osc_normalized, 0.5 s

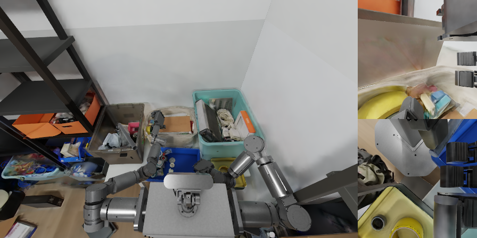R 263 -106 144, -41 -11 -91, -90 -13 42, 6, tips -60 -82 122, -61 -98 122, -33 -100 107, -6 -90 63. L 733 303 221, 12 78 -61, 95 9 30, 68, tips -58 74 135, -70 148 129, -49 176 130, -11 105 33. Camera -111 8 1214, 66 5 -75, 3 -100 -3

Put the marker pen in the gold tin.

[0.138, -0.722, 0.140, -0.268, -0.035, -0.400, 0.93, 0.000, 0.000, 0.000, 0.000, 0.000, 0.000, -0.002, -0.007, 0.009, 0.000, 0.000, 0.000, 0.000, 0.000, 0.000, 0.000, 0.000, 0.000, -0.06, 0.000, 0.000, 0.000, 0.000, 0.000, 0.000, 0.000, 0.000, 0.000, 0.000, 0.000, 0.000]
